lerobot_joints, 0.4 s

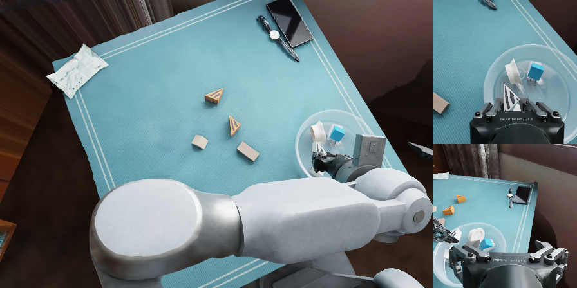R joints -121 74 70 136 21 -33 -38, 299 -325 184, 78 24 -58, 27 -96 -4, 102. L joints -7 -81 81 -107 -131 5 -69, 344 -139 74, 37 -22 -90, -50 -87 0, 29. Camera 328 161 764, 21 -10 -97, -41 -91 1
{"right_j1.pos": -120.7, "right_j2.pos": 73.7, "right_j3.pos": 70.3, "right_j4.pos": 136.0, "right_j5.pos": 20.6, "right_j6.pos": -33.4, "right_j7.pos": -37.8, "right_grip.pos": 100, "left_j1.pos": -6.8, "left_j2.pos": -80.8, "left_j3.pos": 80.6, "left_j4.pos": -106.8, "left_j5.pos": -130.7, "left_j6.pos": 4.7, "left_j7.pos": -69.1, "left_grip.pos": 28}

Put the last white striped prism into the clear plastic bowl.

{"right_j1.pos": -120.7, "right_j2.pos": 73.7, "right_j3.pos": 70.3, "right_j4.pos": 136.0, "right_j5.pos": 20.6, "right_j6.pos": -33.4, "right_j7.pos": -37.8, "right_grip.pos": 100, "left_j1.pos": -1.6, "left_j2.pos": -82.1, "left_j3.pos": 82.1, "left_j4.pos": -101.9, "left_j5.pos": -125.9, "left_j6.pos": 4.3, "left_j7.pos": -67.4, "left_grip.pos": 17}
